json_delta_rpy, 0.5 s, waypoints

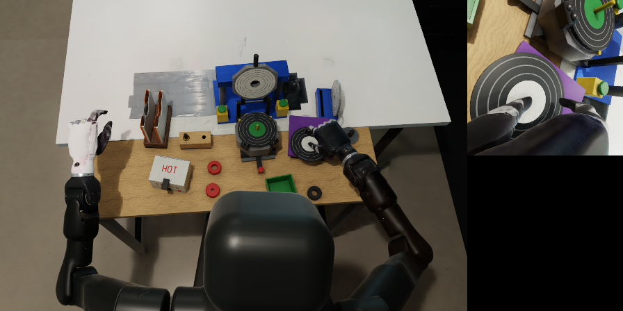R 528 -172 83, 33 50 -80, 74 39 55, 32, tips -19 82 182, -20 131 191, -27 87 128, -44 92 126, -64 97 121. L 481 395 239, 83 -36 -43, 53 25 81, 24, tips -2 103 163, -4 152 168, 13 111 115, 30 104 112, 46 110 111. Camera -16 42 1180, 40 1 -92, 5 -100 1

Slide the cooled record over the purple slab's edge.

{"right": {"position": {"x": -23.4, "y": -1.8, "z": -8.2}, "rotation": {"roll": -0.6, "pitch": 1.1, "yaw": 0.0}, "grip": 0.37, "thumb": {"thumb_x": 0.0, "thumb_y": 0.8, "thumb_z": -0.2}}, "left": {"position": {"x": 0.0, "y": 0.2, "z": -0.1}, "grip": 0.33, "thumb": {"thumb_x": 0.0, "thumb_y": 0.6, "thumb_z": -0.2}, "index": {"index_x": 0.0, "index_y": -0.7, "index_z": -0.1}}}
